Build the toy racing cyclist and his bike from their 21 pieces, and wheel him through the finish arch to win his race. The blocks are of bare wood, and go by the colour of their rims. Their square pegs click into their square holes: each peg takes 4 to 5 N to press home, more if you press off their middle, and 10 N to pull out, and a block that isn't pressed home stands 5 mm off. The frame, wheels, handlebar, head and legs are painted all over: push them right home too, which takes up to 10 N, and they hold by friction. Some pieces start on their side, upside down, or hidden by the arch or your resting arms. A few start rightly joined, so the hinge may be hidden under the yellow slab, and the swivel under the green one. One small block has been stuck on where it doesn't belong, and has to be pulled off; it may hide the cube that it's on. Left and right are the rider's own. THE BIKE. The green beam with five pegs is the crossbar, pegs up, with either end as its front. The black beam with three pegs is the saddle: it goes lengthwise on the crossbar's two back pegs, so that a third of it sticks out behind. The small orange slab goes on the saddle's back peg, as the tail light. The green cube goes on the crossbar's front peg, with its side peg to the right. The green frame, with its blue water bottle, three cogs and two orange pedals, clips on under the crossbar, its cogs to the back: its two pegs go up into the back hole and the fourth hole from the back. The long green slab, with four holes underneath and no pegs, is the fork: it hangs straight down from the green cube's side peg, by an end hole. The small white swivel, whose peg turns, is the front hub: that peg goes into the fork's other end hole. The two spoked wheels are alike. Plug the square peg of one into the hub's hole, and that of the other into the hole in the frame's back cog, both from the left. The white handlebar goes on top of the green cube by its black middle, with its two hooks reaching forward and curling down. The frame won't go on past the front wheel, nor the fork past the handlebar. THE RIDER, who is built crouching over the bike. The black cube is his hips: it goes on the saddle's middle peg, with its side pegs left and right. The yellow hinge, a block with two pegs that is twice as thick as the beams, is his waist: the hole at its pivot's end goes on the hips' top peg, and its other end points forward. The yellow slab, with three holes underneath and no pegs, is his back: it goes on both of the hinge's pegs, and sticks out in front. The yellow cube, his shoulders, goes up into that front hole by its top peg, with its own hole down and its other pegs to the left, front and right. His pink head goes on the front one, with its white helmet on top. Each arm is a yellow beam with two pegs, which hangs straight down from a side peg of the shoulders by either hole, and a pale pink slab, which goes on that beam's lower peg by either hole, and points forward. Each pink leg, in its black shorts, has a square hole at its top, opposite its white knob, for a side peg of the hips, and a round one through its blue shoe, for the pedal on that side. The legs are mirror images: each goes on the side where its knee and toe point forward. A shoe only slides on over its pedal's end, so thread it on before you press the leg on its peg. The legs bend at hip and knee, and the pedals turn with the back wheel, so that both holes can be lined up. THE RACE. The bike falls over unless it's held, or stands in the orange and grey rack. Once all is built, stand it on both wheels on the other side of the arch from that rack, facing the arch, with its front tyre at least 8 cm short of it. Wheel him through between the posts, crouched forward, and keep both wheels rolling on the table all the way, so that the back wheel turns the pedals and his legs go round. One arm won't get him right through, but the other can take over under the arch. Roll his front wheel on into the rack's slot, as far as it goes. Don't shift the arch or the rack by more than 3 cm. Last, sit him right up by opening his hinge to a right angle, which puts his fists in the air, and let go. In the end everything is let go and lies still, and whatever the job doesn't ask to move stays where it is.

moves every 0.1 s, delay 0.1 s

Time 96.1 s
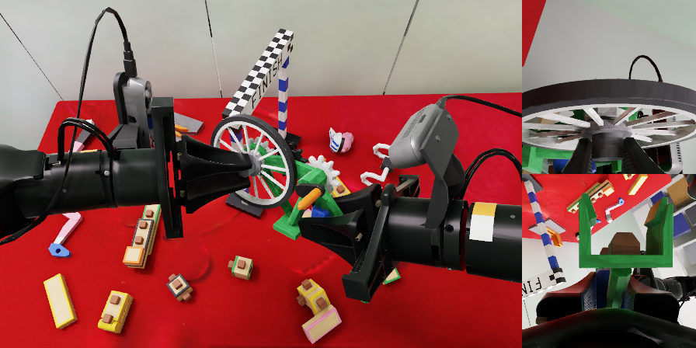C558 R509587289418548530450464421024 L493581302597521514514408536016

R501503503 L500497496
R501503503 L499497496
R501503503 L499497497
R501503503 L500497497
R501503503 L500497496
R501503503 L499498496
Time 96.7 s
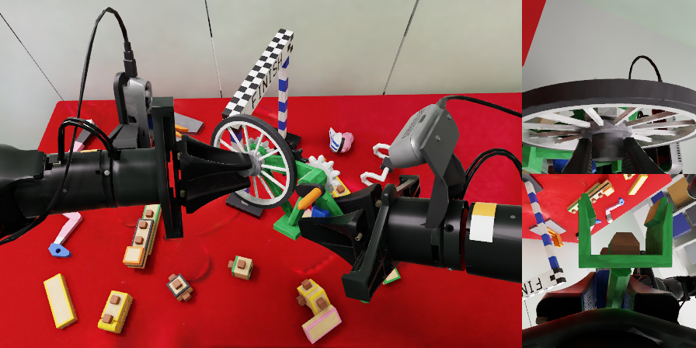C558 R509587289418548531450464422024 L493581302597521514514408536016

R501502502 L499497496
R501502502 L499497496
R501502503 L499497496
R501502502 L499497496
R501502502 L499498496
R501502502 L500497496
R501502503 L500498496
R501502502 L500498496
R501502502 L500498496
R501502502 L500498496
R501502502 L500498497
R501502502 L499498497
R501502502 L499498497
R501502502 L500498496
R500501501 L500498496501501500519
R499500500 L500499497501501500519
R498500497 L500500499500500500514
